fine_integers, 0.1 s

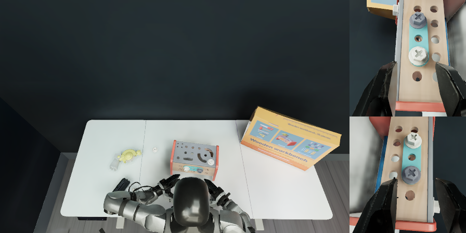R 199 -77 135, 74 65 -17, 18 6 98, 40. L 218 61 137, 58 -80 -10, -17 0 -99, 40. Camera -118 45 1172, 57 4 -82, 4 -100 -2
19933,-7706,13541,9405,18714,16265,3963,21845,6058,13711,-7952,19620,-18584,3950

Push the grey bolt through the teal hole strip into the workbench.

19339,-7826,13964,9273,18752,16336,4000,20934,6161,13642,-8001,19792,-18701,4000
